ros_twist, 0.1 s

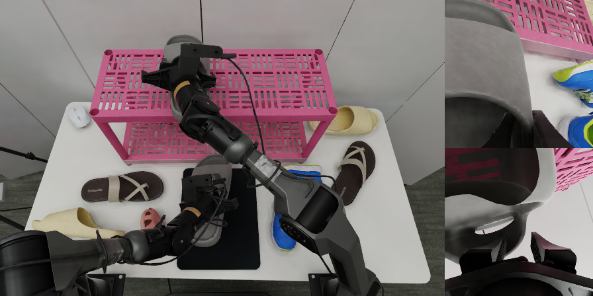R 485 106 372, 89 34 -32, -23 92 32, 35. L 245 -8 148, 66 -47 -59, -12 -84 53, 9. Camera 2 -3 866, 46 -1 -89, 0 -100 1

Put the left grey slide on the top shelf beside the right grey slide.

right_twist: {linear: {x: 0.000, y: 0.000, z: 0.000}, angular: {x: 0.00, y: 0.00, z: 0.00}}
right_gripper: {position: 0.036}
left_twist: {linear: {x: 0.001, y: -0.003, z: 0.004}, angular: {x: -0.03, y: 0.04, z: -0.01}}
left_gripper: {position: 0.000}
